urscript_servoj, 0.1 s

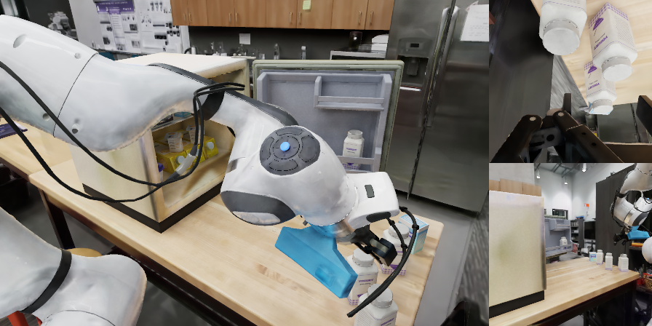R joints -64 -35 29 -158 64 155 -59, 381 -287 206, 57 -26 -78, 44 90 3, 66. Camera -130 -322 622, 78 44 -44, 47 -88 -4
servoj([-1.1218, -0.6058, 0.5107, -2.7508, 1.1108, 2.6978, -1.0354])
rq_move(62)

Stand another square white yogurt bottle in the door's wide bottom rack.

servoj([-1.1689, -0.7391, 0.5364, -2.8221, 0.9932, 2.6439, -0.8486])
rq_move(63)
